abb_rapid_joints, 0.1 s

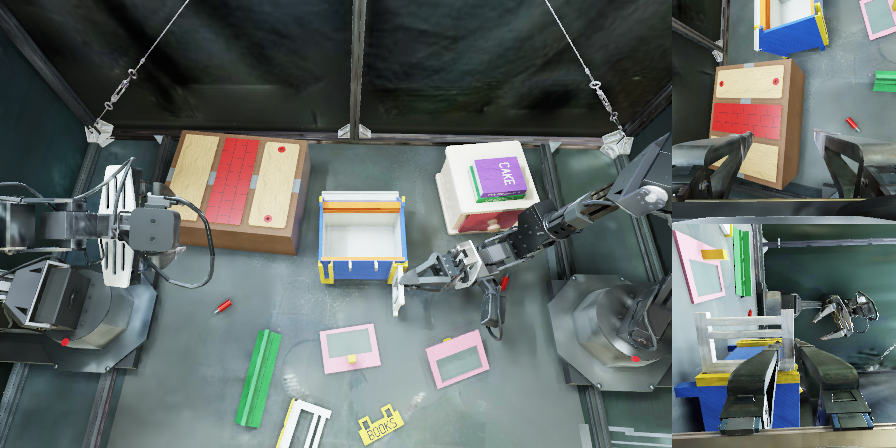R joints -38 21 60 122 85 98, 53 -93 118, -35 94 -1, 0 1 100, 11. L joints 1 -45 42 24 67 1, 90 260 240, 38 -42 -83, -91 -1 -41, 59. Camera -154 8 792, 42 3 -91, 3 -100 -1
T_ROB_R: MoveAbsJ [-37.9,20.7,59.7,122.1,84.5,97.6], vmax, fine, tool0;
T_ROB_R: g_MoveTo 11.2;
T_ROB_L: MoveAbsJ [0.9,-45.1,42.4,24.4,67.4,1.0], vmax, fine, tool0;
T_ROB_L: g_MoveTo 59.0;

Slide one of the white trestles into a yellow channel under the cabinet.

T_ROB_R: MoveAbsJ [-37.6,20.8,60.2,122.0,84.5,97.2], vmax, fine, tool0;
T_ROB_R: g_MoveTo 0.0;
